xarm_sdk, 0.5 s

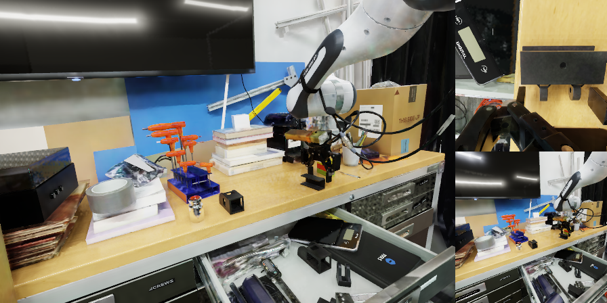R 663 -167 366, -3 0 -100, 99 14 -3, 67. Camera 98 374 652, 91 -34 -23, -36 -93 -7
arm.set_servo_cartesian([662.9, -167.3, 365.7, -178.5, -0.1, 98.3])
arm.set_gripper_position(675)

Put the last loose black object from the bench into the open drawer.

arm.set_servo_cartesian([666.1, -166.9, 361.2, -179.8, 0.0, 99.4])
arm.set_gripper_position(222)
